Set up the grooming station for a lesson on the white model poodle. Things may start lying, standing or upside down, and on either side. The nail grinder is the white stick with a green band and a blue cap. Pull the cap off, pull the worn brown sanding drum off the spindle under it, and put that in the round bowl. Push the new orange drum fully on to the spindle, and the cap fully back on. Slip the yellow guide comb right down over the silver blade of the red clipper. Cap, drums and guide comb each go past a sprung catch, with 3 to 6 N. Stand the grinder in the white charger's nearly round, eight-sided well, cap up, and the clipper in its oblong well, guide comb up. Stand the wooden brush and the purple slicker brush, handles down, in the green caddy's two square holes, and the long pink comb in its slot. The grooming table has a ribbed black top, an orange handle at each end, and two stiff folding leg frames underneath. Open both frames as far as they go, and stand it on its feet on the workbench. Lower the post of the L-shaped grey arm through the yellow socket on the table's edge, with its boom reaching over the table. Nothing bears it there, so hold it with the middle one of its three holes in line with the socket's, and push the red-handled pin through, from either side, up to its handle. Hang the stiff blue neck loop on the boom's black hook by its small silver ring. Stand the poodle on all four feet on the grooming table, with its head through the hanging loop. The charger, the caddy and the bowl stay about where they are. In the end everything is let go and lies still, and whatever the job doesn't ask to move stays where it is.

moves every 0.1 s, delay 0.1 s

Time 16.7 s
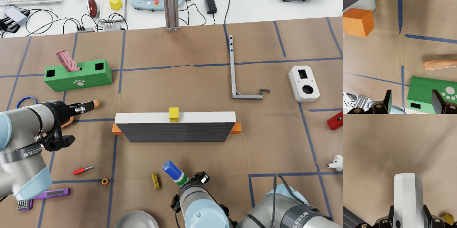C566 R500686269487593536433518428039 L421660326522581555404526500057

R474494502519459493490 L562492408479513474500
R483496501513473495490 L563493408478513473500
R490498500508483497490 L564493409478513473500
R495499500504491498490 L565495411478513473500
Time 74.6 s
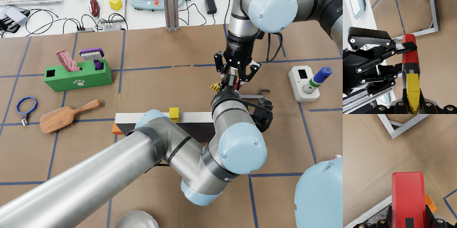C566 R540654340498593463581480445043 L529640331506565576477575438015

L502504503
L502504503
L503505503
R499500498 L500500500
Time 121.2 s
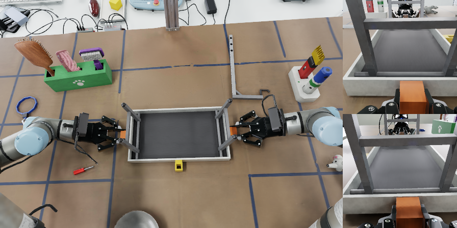C566 R543695315406534499499501600034 L447695314594535501501500400034

R499464500488500507490 L502464500488500493490
R499460500476501508490 L502460500476499491490
R499457500467502509490 L501456500467499490490
R500456500459503509490 L501456500459498490490
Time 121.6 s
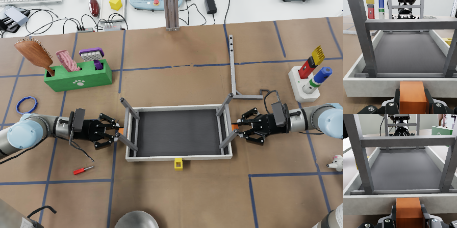C566 R543687315404529496499510599034 L447688314595530498501490400034

R500456499454503509490 L501456499454498490490
R500457500450504508490 L501457499449496491490
R500458500446504508490 L501459499446496491490
R500461500443505507490 L501461500443494491490
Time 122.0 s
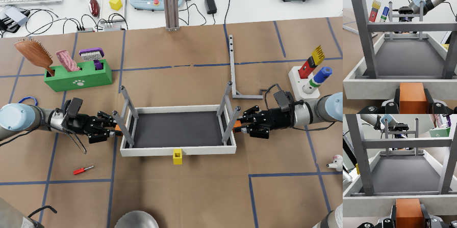C566 R543677315402520490500545589034 L447677313598519491501455411034

R500463500441506506490 L501463500441494492490
R500466501440507505490 L501467501440493493490
R500470501440508505490 L501470501440492494490
R500473501440509504490 L501474501440491495490
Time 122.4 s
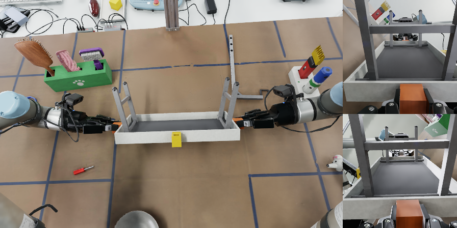C566 R543668315401509488500581558034 L447668313599508490500419441034

R500476501441510503490 L501477501441491496490
R500478501441510501490 L501479501441490497490
R500480501442510500490 L500481501441490498490
R500482501442507499490 L500482501442492499490
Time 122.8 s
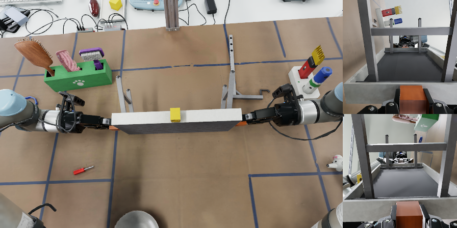C566 R543662315400502494501600506034 L447662313600500497499400493034

R500484501442505499490 L500484501442495499490
R500486501442503499490 L501487500442497499490
R500488500441502499490 L501488500441499499490
R501490500441501499490 L501490500441500499490
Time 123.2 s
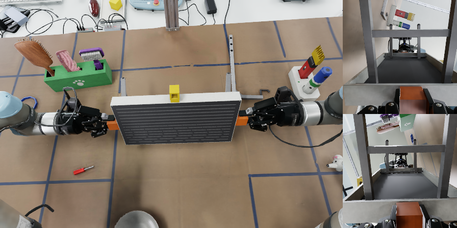C566 R543659315400501497502593464034 L447659314600498501498406535034

R500491500441500499490 L501491500440500500490
R500493500442500499490 L501493500442500500490
R500494500444500499490 L500494500444500500490
R500497500446500499490 L500497500446500500490
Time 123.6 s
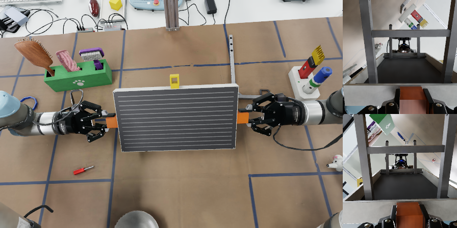C566 R543657315400500497502561421034 L447657314600499502497439579034

R500499500448500499490 L500500500448500499490
R500503500453500499490 L500504500453500499490
R500506500458500499490 L500507500458500499490
R500512500467500500490 L500512500467500500490
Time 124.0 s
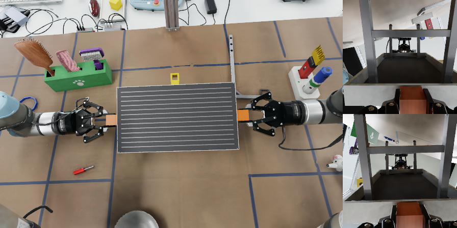C566 R543657315400500497503523403034 L447657314600499503497477597034

R500517500475500500490 L500517500475500500490
R500520500483500500490 L500521500483500500490
R500522500489500500490 L500523500488500500490
R500520500493500500490 L500521500493500500490
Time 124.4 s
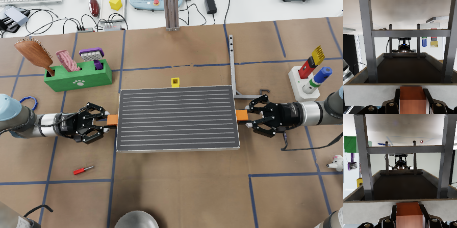C566 R543660315400500497503504400034 L447660314600499503497495600034

R500517500496500500490 L501518500496500500490
R500513500 L501513500
R500509500 L501510500
R500506500 L500507500
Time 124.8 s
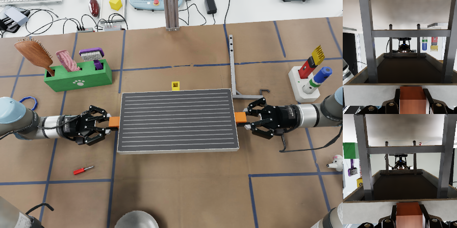C566 R543664315400500497503500400034 L447664314600499503497499600034

R500504500 L500504500
R500502500 L500503500
hold
hold
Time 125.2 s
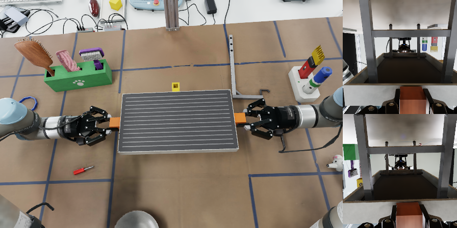C566 R543665315400500497503500400034 L447666314600499503497500600034

hold
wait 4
R501499500500500500524 L500499500500500500524
R501500500500500500524 L500499501500500500524
R514500500500500500524 L488499500500500500524
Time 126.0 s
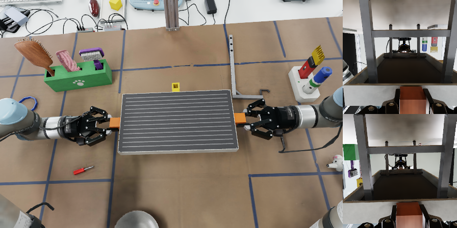C566 R543665315400500497503500400034 L447666314600499503497500600034

R527500501500500500524 L475499500500500500524
R540501505503498498518 L460500498503501500521
R549503509505497495500 L448501496505503501505
R539507523515490485479 L450505490518510503476
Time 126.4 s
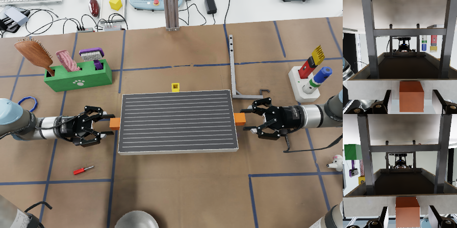C566 R548665315400500497503500400058 L442666314600499503497499600057

R527512537524484475479 L455508484531518506476
R515517555536476462479 L459513476547527509476
R506519570545469453490 L461517470560534511490
R501520582552465446492 L461520465569540513488
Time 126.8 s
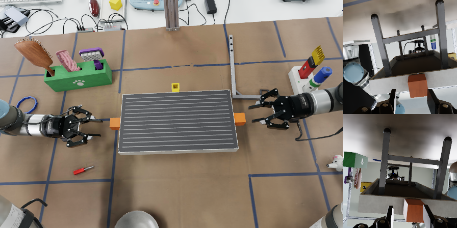C566 R555668322403519486517515403040 L431667310599504490510477597039

R500520591556463442500 L460522463574543514500
R499520597559462440500 L459521463577545515500
R499519601560461439500 L458522464579546516500
R499520603560461439500 L457522464579546516500
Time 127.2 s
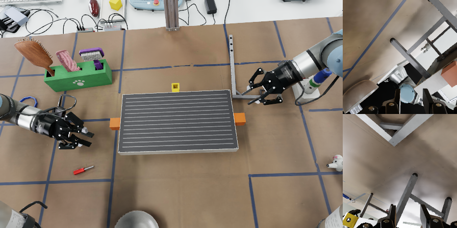C566 R555675341429568479558537427036 L422673301590529468543432559033

R498520604560462440500 L457522465579546516500
R498519597555465445500 L457521466579546516500
R497520589550469451500 L457521466579546516500
R497517570539475461500 L458520467578546516500
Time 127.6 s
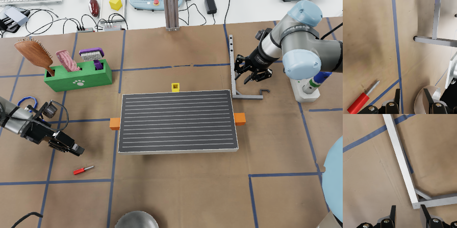C566 R555681365475597505592525469036 L413678292571563468562423487033

R497515555531481469500 L459519468577545517500
R498510536520487480500 L464517471570541516500
R498507522512492488500 L468515474563537515500
R499504512506496493500 L475512479551529512500
